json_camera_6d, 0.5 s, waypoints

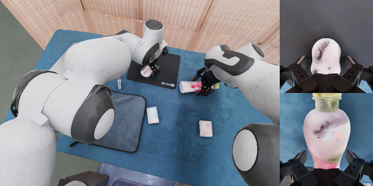R 305 -35 835, -39 37 84, 4 92 -39, 82. L 54 -139 891, 0 39 92, 63 71 -30, 81. Camera 786, 0 -39 -92
{"right": {"position": [0.305, -0.035, 0.835], "rotation": [0.918, 0.123, 0.377, 0.037, 0.919, -0.392], "gripper": 0.082}, "left": {"position": [0.054, -0.139, 0.891], "rotation": [0.773, -0.583, 0.250, 0.635, 0.713, -0.299], "gripper": 0.081}}

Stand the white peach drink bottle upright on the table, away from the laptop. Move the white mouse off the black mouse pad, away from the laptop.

{"right": {"position": [0.305, -0.034, 0.835], "rotation": [0.918, 0.120, 0.378, 0.041, 0.919, -0.392], "gripper": 0.021}, "left": {"position": [0.055, -0.140, 0.891], "rotation": [0.769, -0.587, 0.251, 0.639, 0.709, -0.298], "gripper": 0.026}}
